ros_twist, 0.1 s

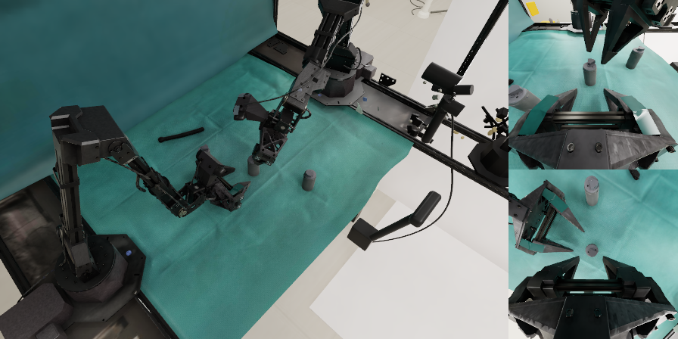R -60 -15 89, 33 20 -93, 50 -87 -1, 54. L -44 53 37, -4 -94 -35, -100 4 1, 60. Camera -445 408 775, 42 -44 -80, -73 -69 0

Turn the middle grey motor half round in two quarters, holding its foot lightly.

right_twist: {linear: {x: 0.040, y: -0.003, z: -0.043}, angular: {x: -0.01, y: 0.00, z: -0.07}}
right_gripper: {position: 0.054}
left_twist: {linear: {x: 0.010, y: -0.069, z: -0.025}, angular: {x: 0.03, y: -0.01, z: 0.01}}
left_gripper: {position: 0.060}
